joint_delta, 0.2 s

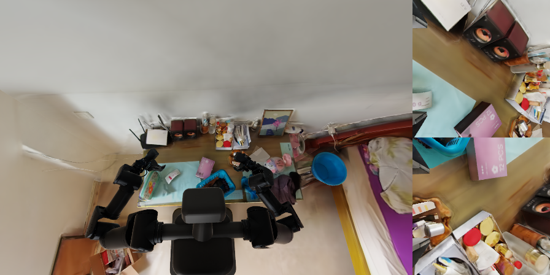R joints 11 -40 10 -133 14 60 51, 385 -244 191, 44 35 -83, 81 -56 18, 82. L joints 12 51 3 -133 17 59 -42, 395 266 239, 44 -47 -76, -78 -62 -8, 100. Camera 56 -3 1396, 39 -2 -92, -3 -100 1

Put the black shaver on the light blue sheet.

R464440584466534517529492 L547576526517498422426495
